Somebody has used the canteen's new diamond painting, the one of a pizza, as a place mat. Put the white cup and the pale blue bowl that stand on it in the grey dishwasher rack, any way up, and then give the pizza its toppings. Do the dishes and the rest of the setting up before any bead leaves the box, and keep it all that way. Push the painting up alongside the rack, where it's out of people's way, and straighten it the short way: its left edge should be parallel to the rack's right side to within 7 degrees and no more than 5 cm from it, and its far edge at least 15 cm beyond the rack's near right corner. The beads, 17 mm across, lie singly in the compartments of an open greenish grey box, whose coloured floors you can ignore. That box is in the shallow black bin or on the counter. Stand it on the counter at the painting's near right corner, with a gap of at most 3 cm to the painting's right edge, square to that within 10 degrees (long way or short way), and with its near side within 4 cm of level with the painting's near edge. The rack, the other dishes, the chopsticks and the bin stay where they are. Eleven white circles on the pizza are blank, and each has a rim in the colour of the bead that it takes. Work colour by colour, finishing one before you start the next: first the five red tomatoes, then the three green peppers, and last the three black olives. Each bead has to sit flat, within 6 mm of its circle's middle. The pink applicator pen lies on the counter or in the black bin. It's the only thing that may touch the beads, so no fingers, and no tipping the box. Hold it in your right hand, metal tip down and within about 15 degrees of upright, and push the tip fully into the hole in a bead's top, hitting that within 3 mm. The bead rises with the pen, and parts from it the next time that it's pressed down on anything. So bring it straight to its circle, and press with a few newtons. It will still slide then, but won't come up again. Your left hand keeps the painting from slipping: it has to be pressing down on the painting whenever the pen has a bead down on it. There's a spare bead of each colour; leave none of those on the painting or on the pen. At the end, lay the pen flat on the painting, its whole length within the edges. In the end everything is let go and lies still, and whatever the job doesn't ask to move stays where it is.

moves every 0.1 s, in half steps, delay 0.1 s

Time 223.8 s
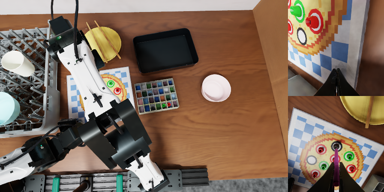C574 R457645312491598515585500552006 L440670269500583556514556418000

L495512491494502502500
L495512491494502502500
R502508499497500500495 L495512491494502502500
R504514499496502498495 L497512490494502502500
R504518499495502497495 L497512490494502502500
R504514499 L495512491494502502500
R504512499496502498495 L495512491494502502500
R504514499496502498495 L495512491494502502500
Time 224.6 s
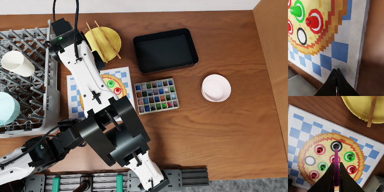C574 R457648312492599513585500552006 L440670269500583556514556418000

R504516499495502497495 L497512490494502502500
R504516499495502497495 L497512490494502502500
R504516499 L495512491494502502500
R504516499 L495512491494502502500
R504516499 L495512491494502502500
R504516499 L497512490494502502500
R504516499 L495512491494502502500
R504514499 L495512491494502502500
R504516499 L495512491494502502500
R503474500504502505495 L497512490494502502500
R503430503513502510495 L497512490494502502500
R503408500519502513495 L495512491494502502500
R503384500524502516495 L495512491494502502500
R531384497513508510495 L495512491494502502500
R562402493498514501495 L497512490494502502500
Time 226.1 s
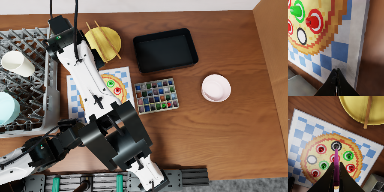C574 R457642311491598516585500552006 L440670269500583556514556418000

R552426503498514501495 L497512490494502502500
R560440513508520506495 L495512491494502502500
R568454501508522506495 L495512491494502502500
R576458489507522505495 L495512491494502502500
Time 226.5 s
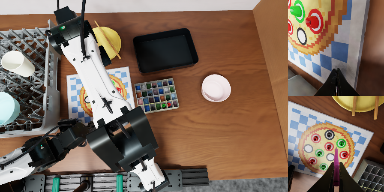C574 R466637309494599511588500547006 L440670269500583556514556418000

R582452483511526507495 L497512490494502502500
R586454481514528507495 L497512490494502502500
R584456479512528505495 L495512491494502502500
R584460479512528505495 L495512491494502502500
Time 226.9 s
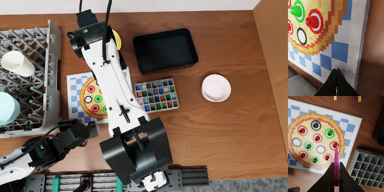C574 R478636306496599511593500537006 L440670269500583557514556418000

R587464480511528504495 L495512491494502502500
R583466478509528505495 L495512491494502502500
R584466479511528504495 L495512491494502502500
R586466478512528505495 L497512490494502502500
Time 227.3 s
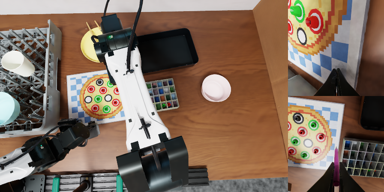C574 R492636302497599512597499526006 L440670269500583557514556418000

R581468479511526504495 L497512490494502502500
R583468478511526504495 L495512491494502502500
R580470478513526503495 L495512491494502502500
R579470476513524503495 L495512491494502502500
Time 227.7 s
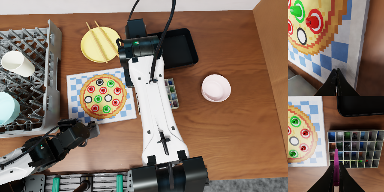C574 R505635299499599512599499512006 L440670269500583557514556418000

R551470483513516503495 L497512490494502502500
R523478494513506503495 L497512490494502502500
R504488499510500502495 L497512490494502502500
R502502499510500502495 L495512491494502502500
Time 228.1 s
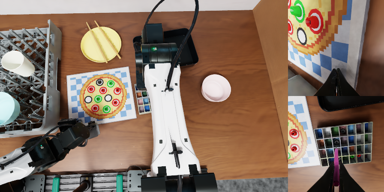C574 R512636297500599514600499504006 L440670269500583557514556418000

R503508497510500502495 L495512491494502502500
R503508495507502502495 L495512491494502502500
R502494496507502502495 L495512491494502502500
R503490500510502502495 L495512491494502502500
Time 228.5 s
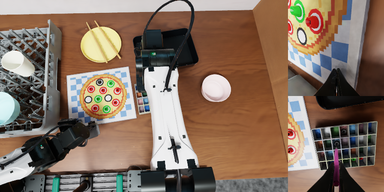C574 R512641296500599513600499505006 L440670269500583557514556418000

R503492503510502502495 L495512491494502502500
R503494500508502504495 L497512490494502502500
R503494503507502502495 L497512490494502502500
R503496503507502502495 L495512491494502502500
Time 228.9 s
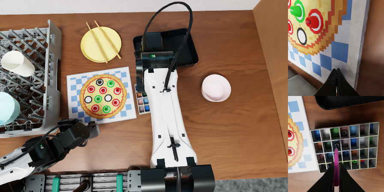C574 R512643297500599514600499505006 L440670269500583557514556418000

R503498503507502502495 L495512491494502502500
R503496500507502502495 L495512491494502502500
R503490500505502503495 L497512490494502502500
R503486500 L497512490494502502500
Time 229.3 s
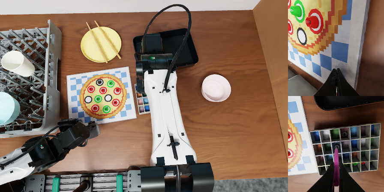C574 R512644297500599515600499505006 L440670269500583557514556418000

R503484500505502503495 L495512491494502502500
R503484500505502503495 L495512491494502502500
R503484500505502503495 L495512491494502502500
R503484500505502503495 L497512490494502502500
R503486500 L497512490494502502500
R500486500 L495512491494502502500
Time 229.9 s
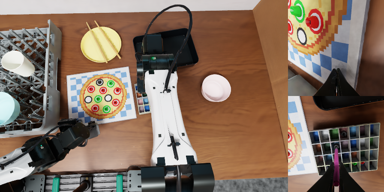C574 R513644297500599516600499504006 L440670269500583557514556418000

R498490501 L495512491494502502500
R497496500 L495512491494502502500
L497512490494502502500
L495512491493502504500
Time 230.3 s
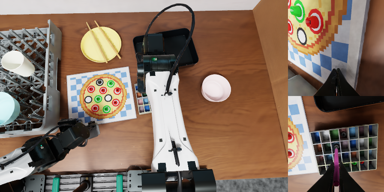C574 R513643297499598517600500504006 L440670269500583557514556418000

L495512491494502502500
R502508499497500500495 L497512490494502502500
R502514499496500498495 L497512490494502502500
R502518499493500498495 L495512491494502502500
R502520499493500498495 L495512491494502502500
R502526499492500499495 L495512491494502502500
R503530497489500499495 L497512490494502502500
R503536497487500497495 L497512490494502502500
R503532497489500499495 L495512491494502502500
R502526499490500498495 L495512491494502502500
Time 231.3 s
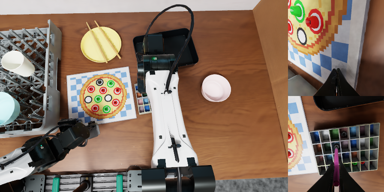C574 R513644297499599516600500504006 L440670269500582557514556418000

R502522499492500499495 L495512491494502502500
R502522499492500499495 L497512490494502502500
R502522499493500498495 L497512490494502502500
R502520499493500498495 L495512491494502502500
R502516499494500499495 L495512491494502502500
